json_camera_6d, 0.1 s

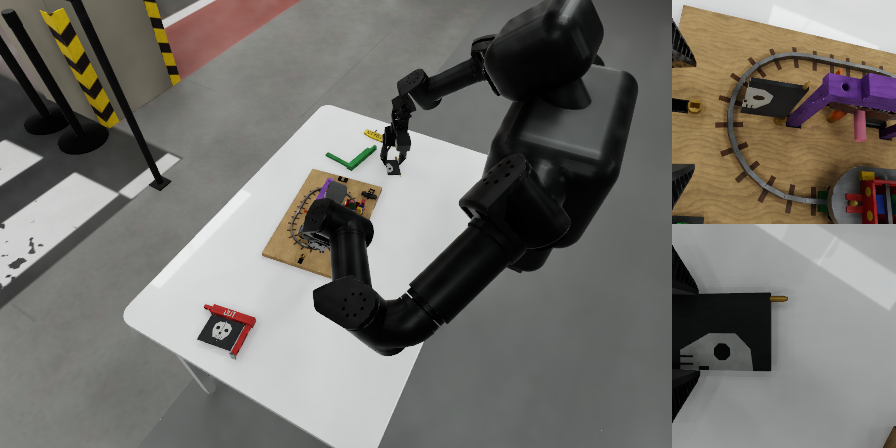R 217 -234 1575, 0 63 78, -100 5 -4, 49. L -63 45 1188, -17 18 97, 93 36 10, 61. Camera 1082, 0 -63 -78
{"right": {"position": [0.217, -0.234, 1.575], "rotation": [0.061, 0.775, -0.629, -0.998, 0.047, -0.038], "gripper": 0.049}, "left": {"position": [-0.063, 0.045, 1.188], "rotation": [0.327, -0.916, 0.232, 0.929, 0.356, 0.098], "gripper": 0.061}}

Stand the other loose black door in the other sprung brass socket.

{"right": {"position": [0.217, -0.234, 1.575], "rotation": [0.061, 0.774, -0.630, -0.998, 0.048, -0.038], "gripper": 0.006}, "left": {"position": [-0.063, 0.045, 1.188], "rotation": [0.325, -0.917, 0.233, 0.930, 0.354, 0.098], "gripper": 0.062}}
